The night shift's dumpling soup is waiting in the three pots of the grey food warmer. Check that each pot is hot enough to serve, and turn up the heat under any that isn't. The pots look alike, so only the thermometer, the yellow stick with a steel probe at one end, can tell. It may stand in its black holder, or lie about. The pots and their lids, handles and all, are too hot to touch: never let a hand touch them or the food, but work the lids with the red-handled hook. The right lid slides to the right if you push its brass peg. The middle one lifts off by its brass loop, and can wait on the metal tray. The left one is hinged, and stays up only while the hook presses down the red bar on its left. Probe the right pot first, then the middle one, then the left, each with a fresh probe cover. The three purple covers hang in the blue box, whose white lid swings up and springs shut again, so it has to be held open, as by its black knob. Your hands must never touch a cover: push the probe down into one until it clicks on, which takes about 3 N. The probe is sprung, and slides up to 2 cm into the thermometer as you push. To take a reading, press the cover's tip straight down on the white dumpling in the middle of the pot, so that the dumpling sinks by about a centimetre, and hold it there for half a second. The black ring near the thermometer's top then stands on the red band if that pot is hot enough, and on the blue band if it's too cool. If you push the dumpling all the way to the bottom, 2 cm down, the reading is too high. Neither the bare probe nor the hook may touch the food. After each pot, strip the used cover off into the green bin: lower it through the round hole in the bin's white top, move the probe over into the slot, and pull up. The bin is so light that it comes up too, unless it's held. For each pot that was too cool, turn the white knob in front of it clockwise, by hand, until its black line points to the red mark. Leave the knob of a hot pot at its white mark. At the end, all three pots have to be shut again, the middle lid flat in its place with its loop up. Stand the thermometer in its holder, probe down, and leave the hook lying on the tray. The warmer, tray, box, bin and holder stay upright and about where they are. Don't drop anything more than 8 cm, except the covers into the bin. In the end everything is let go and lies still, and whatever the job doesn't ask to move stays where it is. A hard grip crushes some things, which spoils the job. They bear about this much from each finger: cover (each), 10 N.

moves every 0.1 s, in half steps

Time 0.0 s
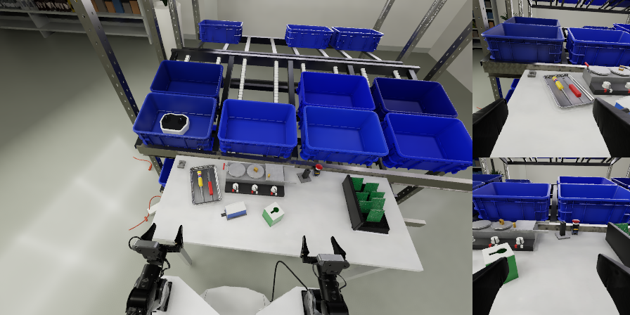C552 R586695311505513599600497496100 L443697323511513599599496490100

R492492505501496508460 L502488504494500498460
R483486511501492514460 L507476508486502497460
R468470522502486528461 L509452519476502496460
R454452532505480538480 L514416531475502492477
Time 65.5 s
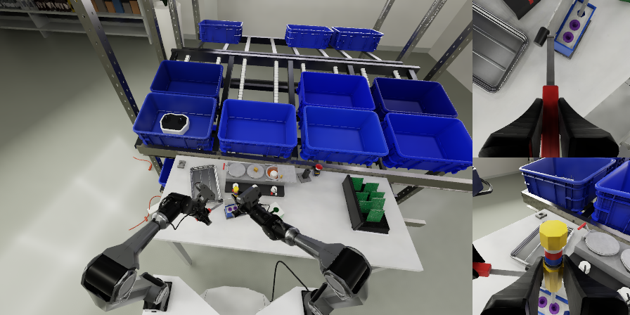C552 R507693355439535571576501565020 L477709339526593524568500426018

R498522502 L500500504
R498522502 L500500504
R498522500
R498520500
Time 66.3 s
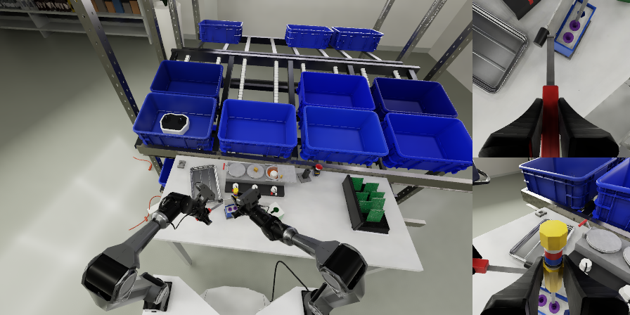C552 R507696355439534571576501565020 L477709340527593524568500426018

R500508500
R500506500
hold
hold
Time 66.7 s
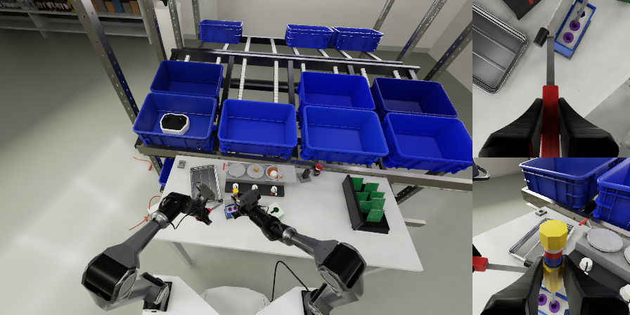C552 R506697355439534571576501565020 L477709340527593524568500426018

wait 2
R500504500
R500508500
R502518500
R504526500
R504538500
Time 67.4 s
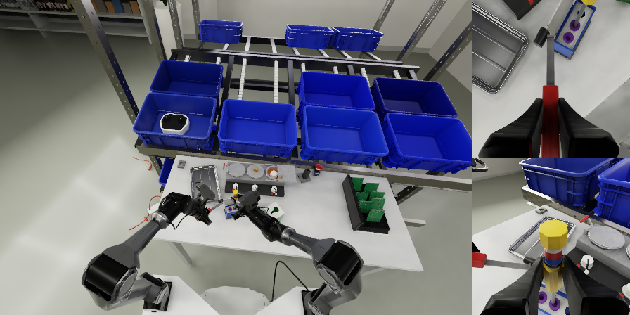C552 R506700355438534571576501565020 L477709340527593524568500426018

R504546502
R502554504
R502560502
R502564500
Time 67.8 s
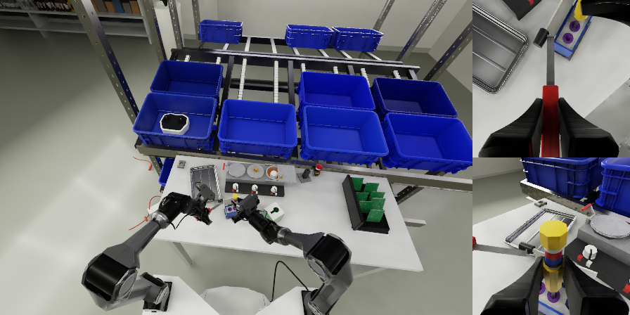C552 R507708355439535571576501565020 L477709340527593524568500426018

R502558502
R502546502
R502536500
R504514500
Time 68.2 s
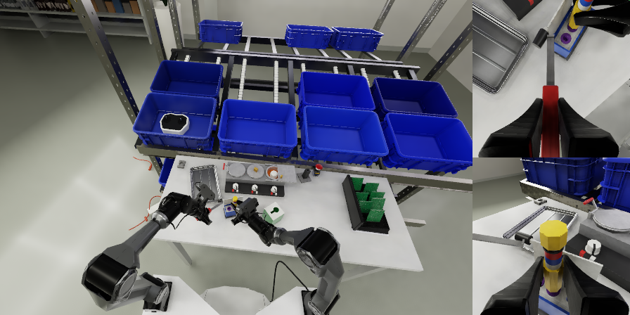C552 R506714355438532572576501565020 L477709340527593524568500426018

R506502498
R506478496496502496490
R508452495496502496490
R508434497496502494490
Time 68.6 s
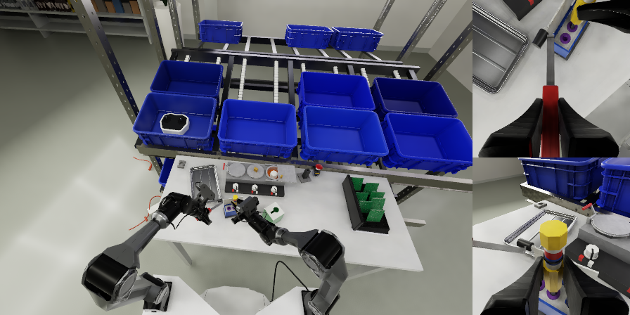C552 R506710355438532572576501565020 L477709340527593524568500426018

R508426499496502494490
R506416500
R506408500
R504416500
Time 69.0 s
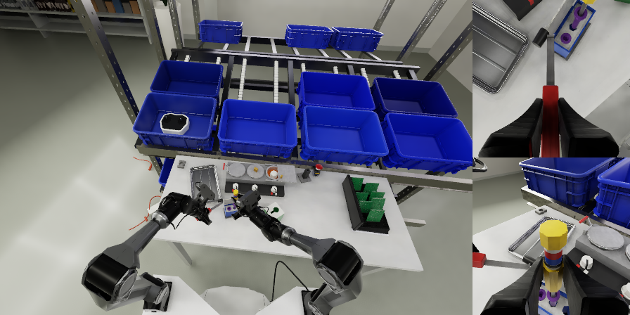C552 R507698355439534571576501565020 L477709340527593524568500426018

R506416500
R506412500
R508410499
R526424500500506500490 L503506490
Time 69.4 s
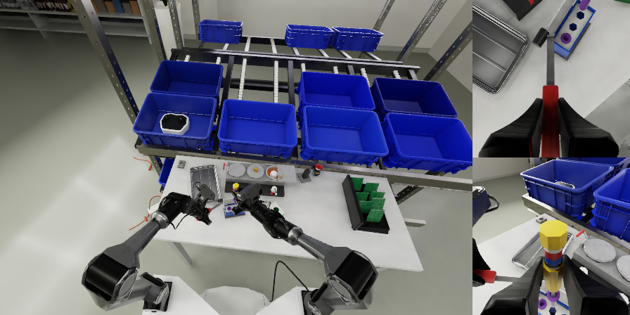C552 R507685355439534571576501565020 L477709340527593524568500426018

R544442503500510500490 L506512477
R567466507500514500490 L509528463
R579482508498518500490 L512540449
R587496508496520500490 L505548456
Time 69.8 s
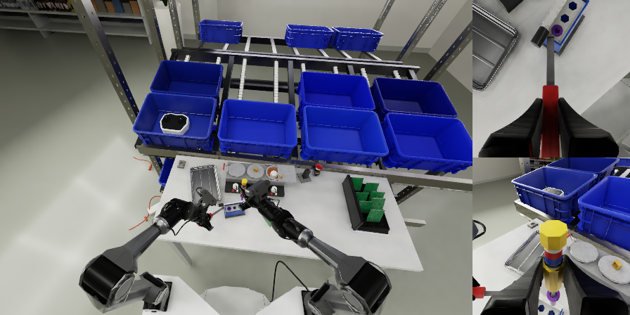C552 R516679356444533576580500560020 L479714334527593523568499427018

R587502506496520498490 L495550464
R587504508496522498490 L472534476
R587504508498522498490 L452520479
R587504508498522500490 L447504482
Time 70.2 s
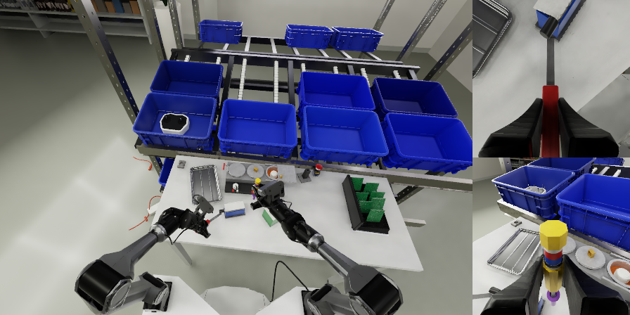C552 R530679357452533581586500550020 L475719331527593524569499427018

R589506507498522500490 L449498484
R585504508498522500490 L469468492
R583502506498522500490 L488446495
R559502506498516498490 L498452494496504502490
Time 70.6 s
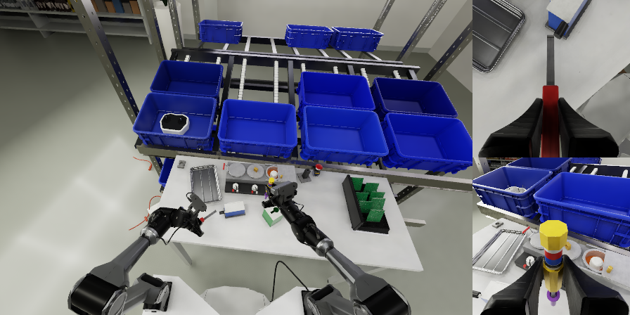C552 R543679358462533586592501540020 L470713331528592527568500427018

R561504505498516498490 L514464505498504502490
R569508505496518498490 L529476514498506500490
R583510506496524500490 L550486524500506498490
R585510506496524500490 L562498527500508498490
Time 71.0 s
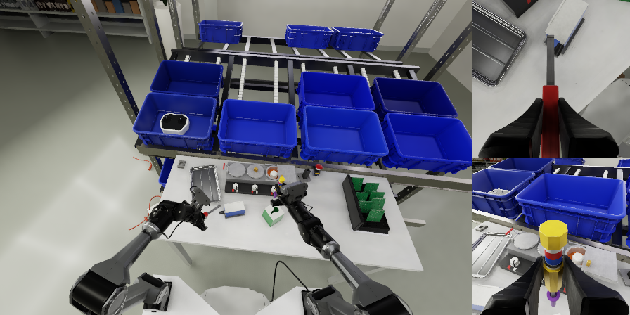C552 R553679359471532590595500531020 L476707335530591527566501425018

R585510506496526498490 L566504529502508498490
R587510508496526500490 L569504537504506496490
R587510508496526500490 L571500539506504494490
R587512506494526500490 L571496541508504493490
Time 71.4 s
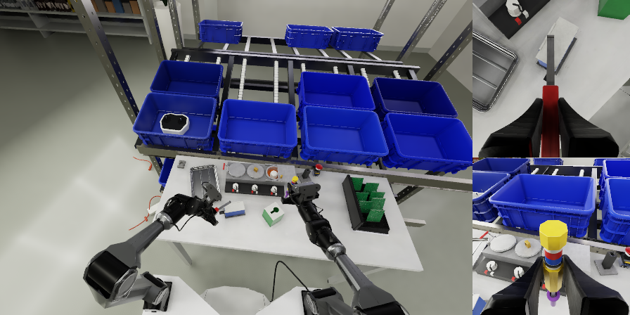C552 R567679360484532593599501517020 L487708341533590527564500423018

R587512506494526498490 L573494539508504493490
R587512506496526498490 L573492539510504493490
R587512504496526500490 L573490539510504493490
R587514504494526500490 L573486539510502493490
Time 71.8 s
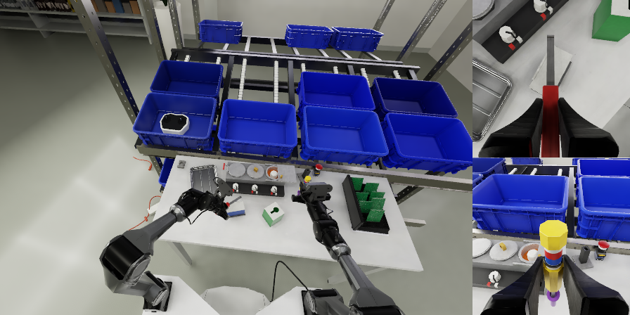C552 R578679361495533594600500505020 L497709346536589528562499422018

R558510504496518502490 L573482539511502491490
R530510504496510502490 L573480539511502491490
R512512503496504502490 L573478539511502491490
R508512503 L575476539513502489490
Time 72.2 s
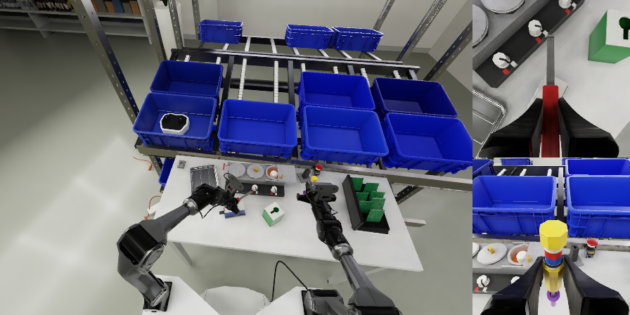C552 R585679361502532595600501498020 L510709353540587530562499421018

R508512503 L575472539513502489490
R506512504 L575470539513500489490
R506510504 L577464538515500489490
R502508502 L577460538515500489490
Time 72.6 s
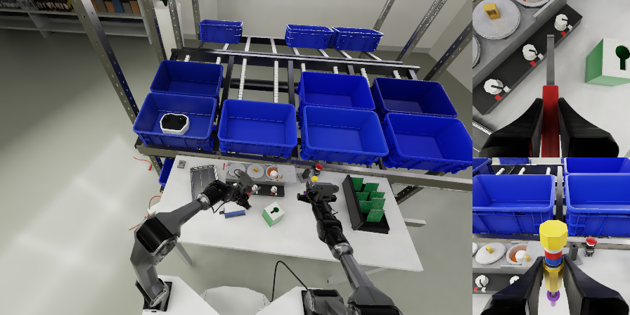C552 R585680361502533594600501497020 L520709359542585532562499421018

R502506502 L577458538515500487490
L577454538515500487490
L575452539517500487490
L577446536517500487490
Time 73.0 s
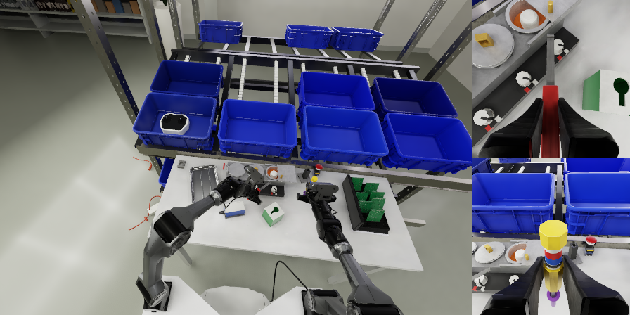C552 R586681361502534594600501497020 L534710366545582535562499422018

L575442535517500487490
L575438535517500485490
L573436535517500485490
L573434535517498487490
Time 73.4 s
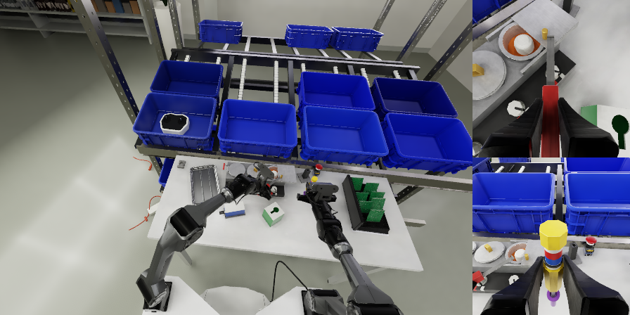C552 R586681361502534594600501497020 L546710372549579538563499422018

L565444533513500489490
L554454528511500491490
L542456525512500493490
L529448518512500493490
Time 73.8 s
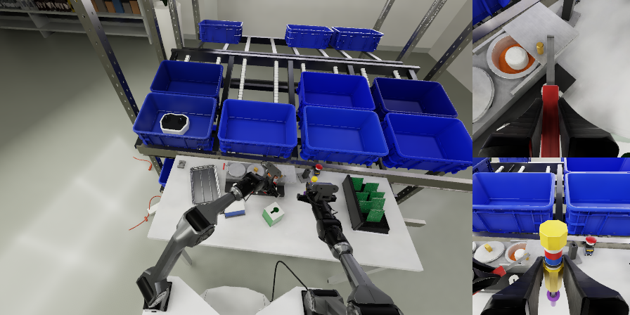C552 R586681361502534594600501497020 L554714376548579538564498423018

L523442514512500493490
L519438513514500493490
L517434513513500491490
L515434511513502491490
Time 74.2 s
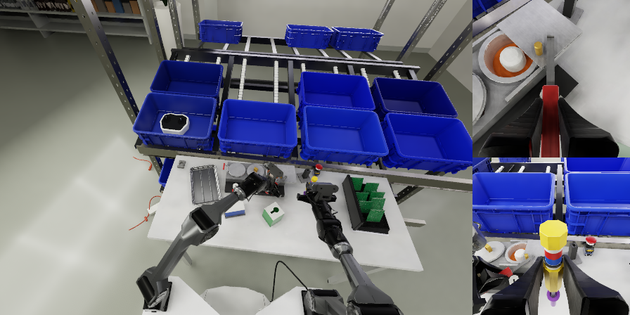C552 R586681361502534594600501497020 L556719378547580537564498423018

L515432511513502491490
L515428513513502491490
L515428513513502491490
L513424511513500491490
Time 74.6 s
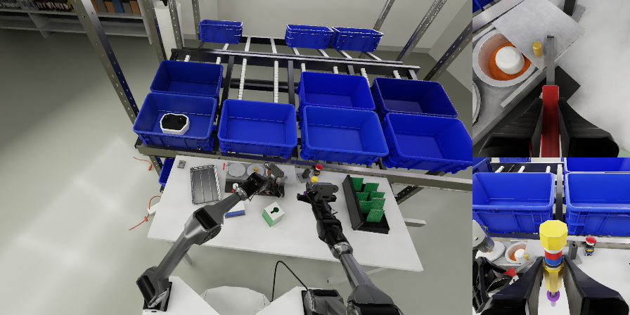C552 R586681361502534594600501497020 L558721379547580537564498423018

L509420509513500491490
L506416506513500491490
L504416506513502491490
L506414506513502491490
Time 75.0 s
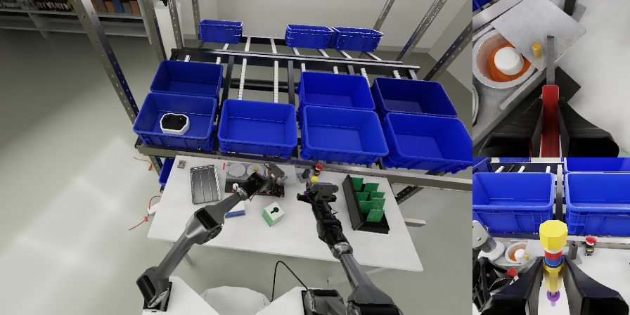C552 R586681361502534594600501497020 L558721380547580537564498423018

L504416506513500491490
L504422504513500491490
L504436504511500491490
L504460502508500493490
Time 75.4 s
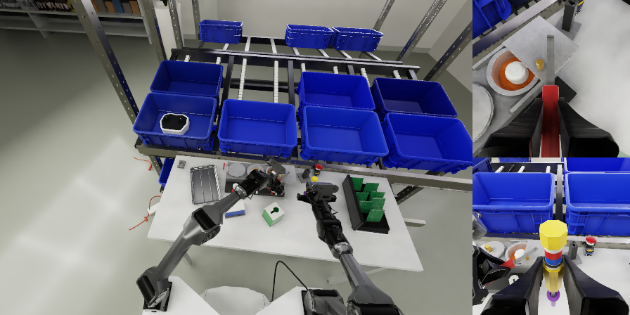C552 R586681361502534594600501497020 L559713380549577540564500423018

L504486502
hold
L502506500
L502504500
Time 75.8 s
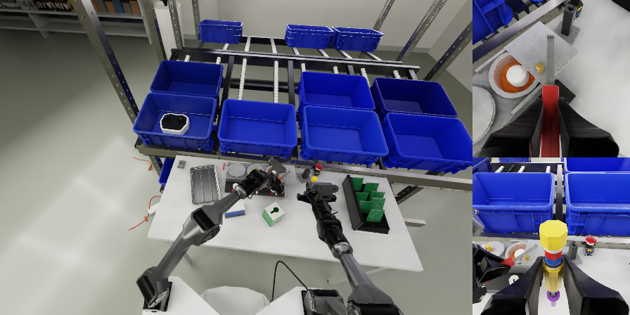C552 R586681361502534594600501497020 L559711380550576541564500423018

hold
hold
hold
hold
L500512500
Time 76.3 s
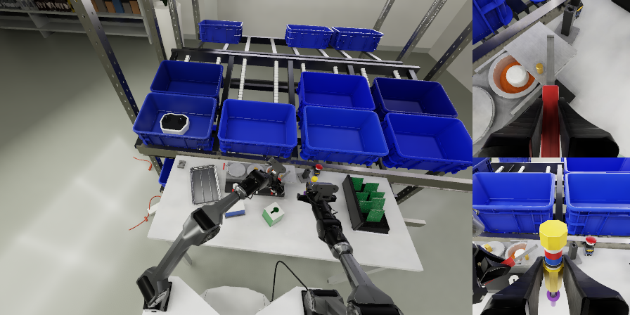C552 R586681361502534594600501497020 L559711380550576541564500423018

L500520500
L500538500500502502490
L500548500
L498548500
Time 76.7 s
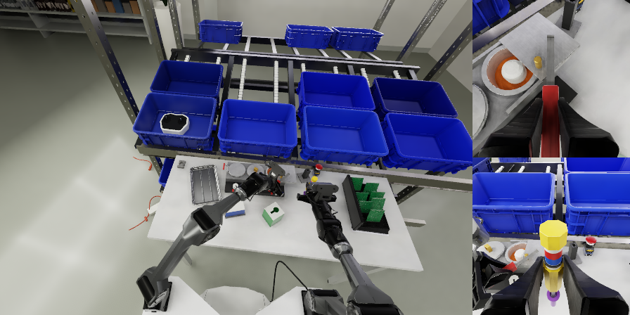C552 R586681361502534594600501497020 L559716380550576541564500423018

L496546500
L478530502502498502490
L464516503
L446502506502494500490
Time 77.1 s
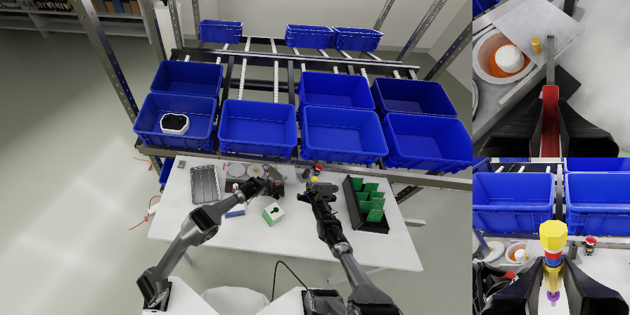C552 R586681361502534594600501497020 L556723378549577541564500423018

L437498511502492500490
L433498513502490500490
L431498513502490500490
L433498517500488500490
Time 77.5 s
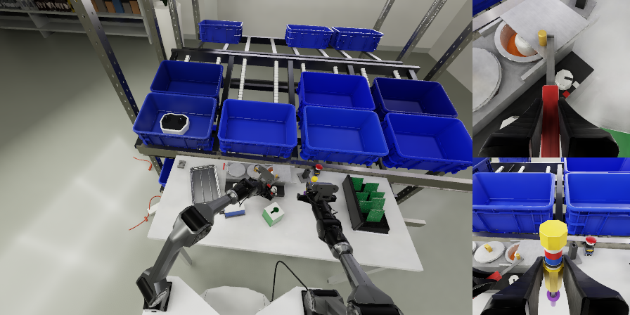C552 R586681361502534594600501497020 L547722378547577543567501426018

L435498521500488500490
L448498526500490500490
L456500529502490500490
L470498524502492500490
